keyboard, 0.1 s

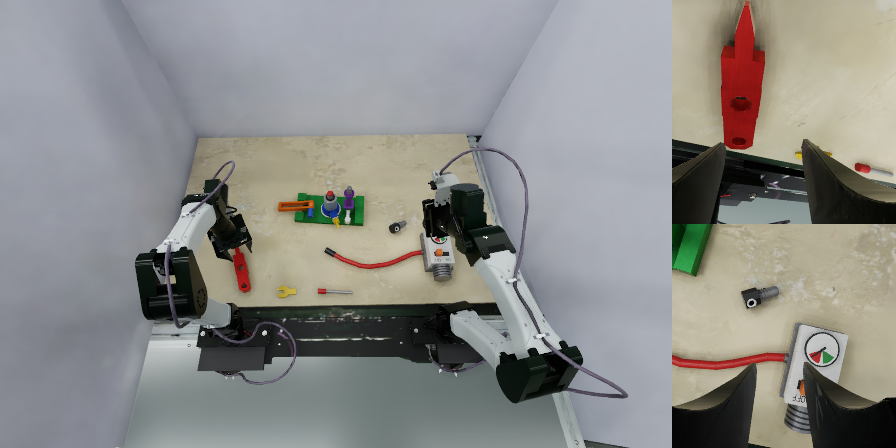R 257 761 426, -17 67 73, 97 -2 25, 35. L -297 879 382, 4 100 6, 89 -6 45, 59. Camera 966, -1 88 48, 100 1 0

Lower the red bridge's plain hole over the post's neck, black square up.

R> d5 r2 s2 q1 L> a2 f4 s3 e1
